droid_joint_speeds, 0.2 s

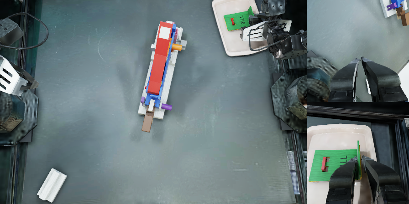R joints -49 6 73 37 -51 -7, 293 -340 28, 85 13 -51, 16 -99 0, 4. L joints 7 -55 45 1 74 -48, 24 296 221, 7 -43 -90, -58 -75 32, 0. Camera -199 8 874, 24 0 -97, -4 -100 -1

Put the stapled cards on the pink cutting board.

[0.00, 0.03, 0.00, -0.01, -0.03, 0.02, 1.00, 0.00, 0.00, 0.00, 0.00, 0.00, 0.00, 1.00]
